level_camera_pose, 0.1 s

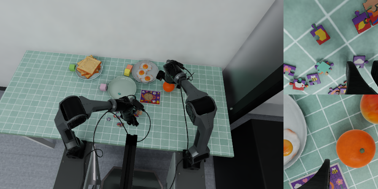R 180 878 543, 12 97 22, 88 0 -48, 99. L -58 959 331, 0 100 0, 73 0 -68, 26. Camera 979, 2 89 46, 100 -2 0
R545719386512597522588500452099 L486740333500600500573500432026

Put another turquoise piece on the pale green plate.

R545719386512597522588500452100 L486735333500600500573500432026
